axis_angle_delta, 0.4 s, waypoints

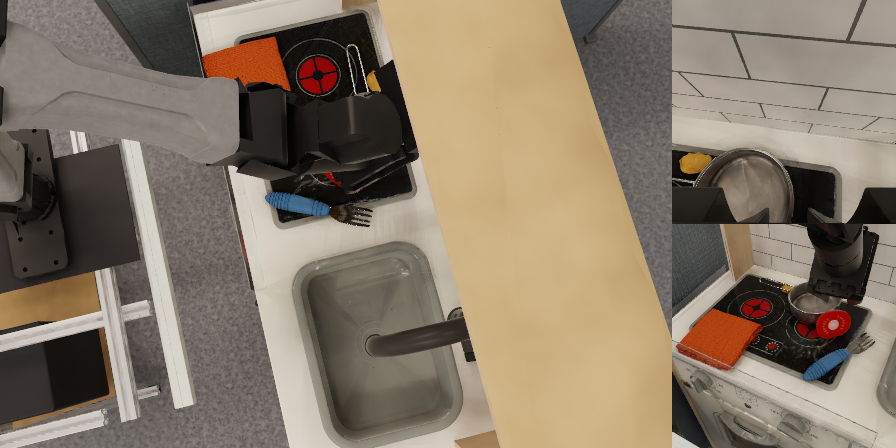R 444 -58 45, 65 10 -75, 14 -99 -1, 33. Camera 350 -251 793, 4 16 -99, 97 -23 0

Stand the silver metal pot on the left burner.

position: 1.0 0.1 0.6; rotation: 0.06 -0.68 0.73 2.8; gripper: 3.3
